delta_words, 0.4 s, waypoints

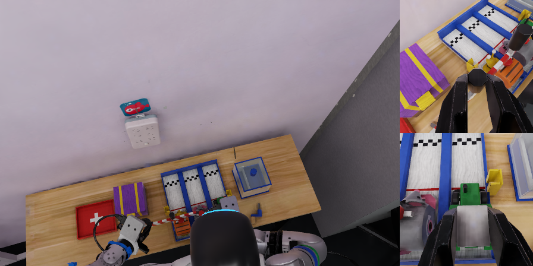R 65 1088 263, -20 69 70, 97 2 26, 27. L -169 998 201, 41 57 71, 86 1 -50, 16. Camera 1159, -1 90 44, 100 1 0

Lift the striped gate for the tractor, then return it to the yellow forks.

R right 4 down 10 near 16 tipnear 2 tipright 1 close 27 L right 0 close 16
